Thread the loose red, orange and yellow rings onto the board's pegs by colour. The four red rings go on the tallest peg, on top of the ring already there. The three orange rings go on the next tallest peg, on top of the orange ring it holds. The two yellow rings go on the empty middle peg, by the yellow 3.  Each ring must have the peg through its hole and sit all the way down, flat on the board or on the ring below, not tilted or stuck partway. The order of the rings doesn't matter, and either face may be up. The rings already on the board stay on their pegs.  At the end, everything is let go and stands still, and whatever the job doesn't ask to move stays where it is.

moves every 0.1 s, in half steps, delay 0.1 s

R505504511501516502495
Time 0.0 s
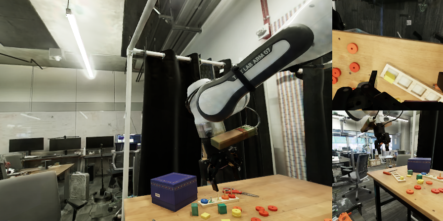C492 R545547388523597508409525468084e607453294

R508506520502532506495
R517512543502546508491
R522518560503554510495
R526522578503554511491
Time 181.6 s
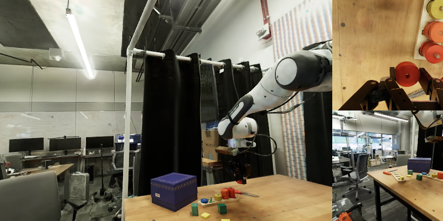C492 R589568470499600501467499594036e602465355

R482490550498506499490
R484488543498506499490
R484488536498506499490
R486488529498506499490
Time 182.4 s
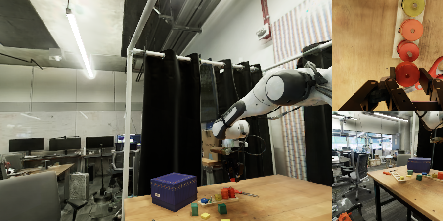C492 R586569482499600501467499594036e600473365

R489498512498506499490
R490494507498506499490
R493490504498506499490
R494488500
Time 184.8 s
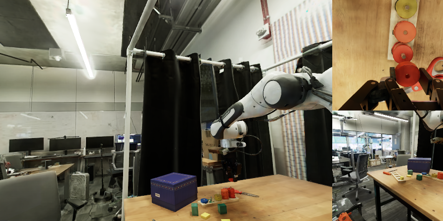C492 R585569484499600499469500595036e600475368

hold
R503498497
R504498499
R494502495
R485506492
R481514491
R483522491
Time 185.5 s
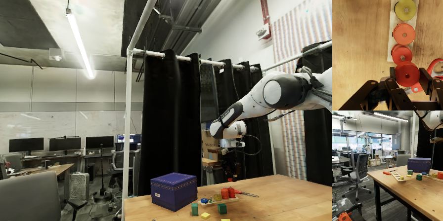C492 R583569483499600499470500595036e599475368

R487526491
R496524493
R501524498
R504524501
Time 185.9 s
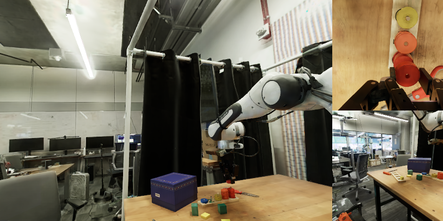C492 R580571482499600498470502595036e599476368

R503526503
R503524503
R503522503
R503520503
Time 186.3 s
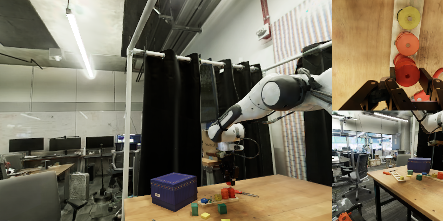C492 R580574482499600497470502595036e599476368

R504516505
R504512505
R504510505
R504508505
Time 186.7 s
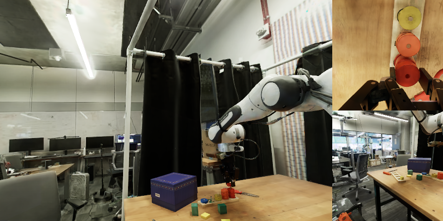C492 R580575482499600497470502595036e599476368

R504508505
R502508501
R502506499
hold
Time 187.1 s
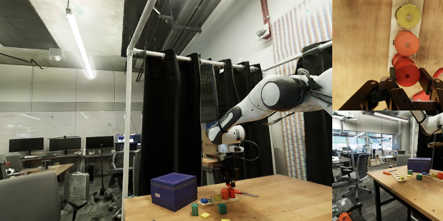C492 R581576482500600499470501595036e599476368

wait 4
R501498498
R501498498
R501496498
R501496498
R501496498
R501496498
R501496498
R501496498
R501498498
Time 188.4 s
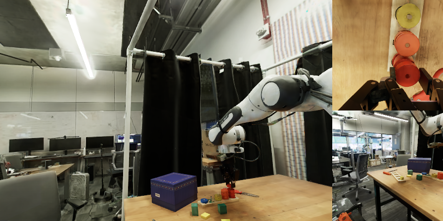C492 R581576482500600500469500595036e599476368

hold
hold
hold
hold
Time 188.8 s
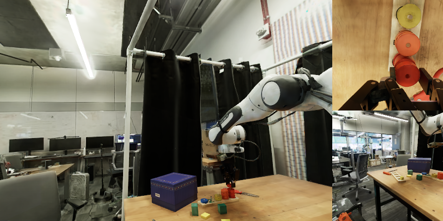C492 R581576482500600499469500595036e599476368

hold
R501504502
R501510502
R499516504
R500520506
R500518506
R500524506
R500530506
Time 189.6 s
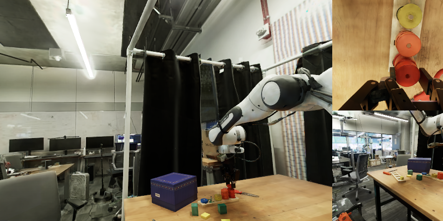C492 R581577482500600500469500595036e599476368

R499530504
R498522507
R499516509
R499512509
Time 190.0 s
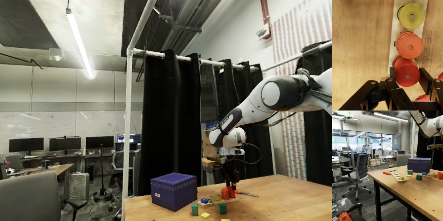C492 R581579482500600500469500595036e598476368

R499512509
R499512509
R499512509
R499512509
R499510509
R499510509
R499510509
R499510509
R499510509
R499510509
R499510509
R500510506
R499510504
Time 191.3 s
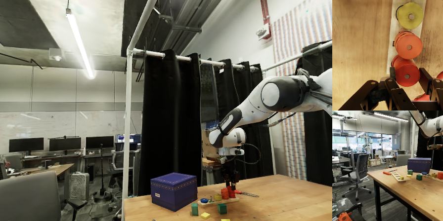C492 R581579482500600500469500595036e598477369

R501510502
R501510502
R501504502500500500518
R501498502500500500518
R501488502500500500518
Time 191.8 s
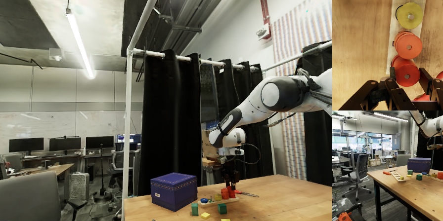C492 R581579482500600500469500595039e598477369

R501474504500500500511
R499450504
R501430502
R501420496
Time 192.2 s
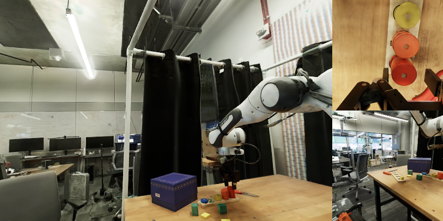C492 R581577484499600501469499595054e598477369

R503412489
R502420487
R504432484
R503452482
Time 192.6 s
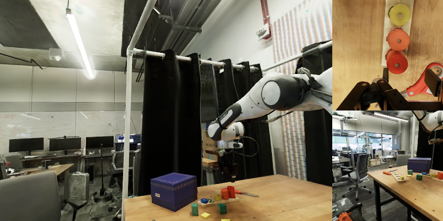C492 R580568485499600502470498595054e599476368

R503466482
R503476482
R503478482
R503478482
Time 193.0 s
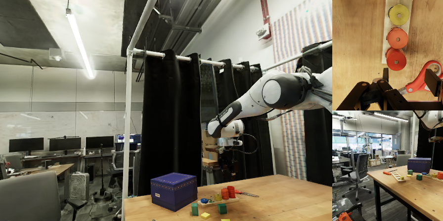C492 R581567485499600502470498595054e599475367

R504478484
R504478484
R502478487
R502480487
R501482489
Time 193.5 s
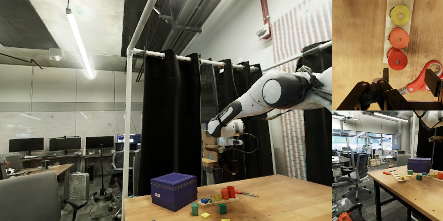C492 R581566484500600501470499595054e599475367

R501484491
R501488491
R500492494
R500492494
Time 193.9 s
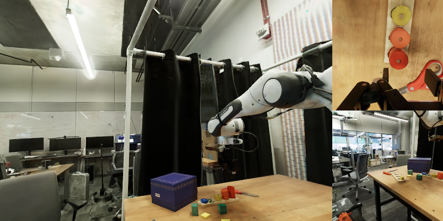C492 R581565484500600500470500595054e599474366

R500492494
R500492494
R500492494
R500492494
R501494496
R501496496
hold
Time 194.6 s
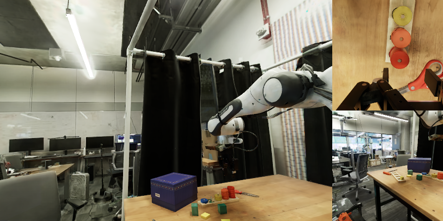C492 R581564483500600500470500595054e599474366

hold
hold
hold
hold
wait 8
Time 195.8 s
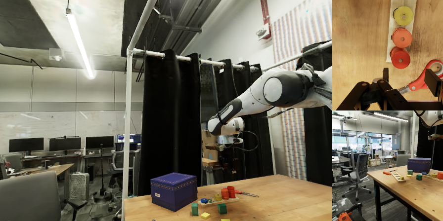C492 R581564483500600500470500595054e599474366

done
